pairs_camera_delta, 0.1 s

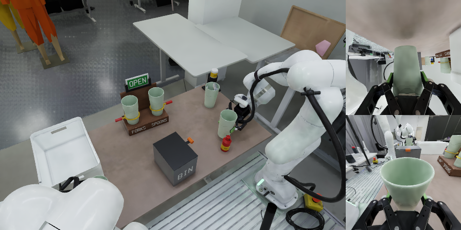R 287 69 1179, -74 64 -18, -62 -57 54, 77. L -288 328 881, 80 2 59, -44 -64 63, 79. Camera 982, 1 -70 -72

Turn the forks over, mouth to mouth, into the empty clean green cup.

R: position x=+1 y=-13 z=-16 rotation rx=+0.2 ry=+0.1 rz=+0.1 grip=-40 | L: position x=+0 y=+0 z=+0 grip=-40
